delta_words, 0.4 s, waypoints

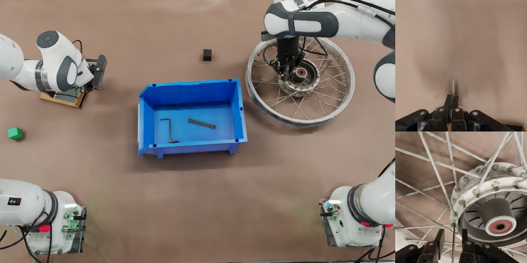R 337 961 564, 19 87 -46, 93 0 37, 26. L -444 1049 574, 1 100 7, -16 7 -99, 2. Camera 1065, -1 94 33, 100 1 0

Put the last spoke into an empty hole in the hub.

R left 30 up 129 away 33 tipaway 0 close 1 L right 88 up 2 near 17 tipnear 1 tipright 2 close 2
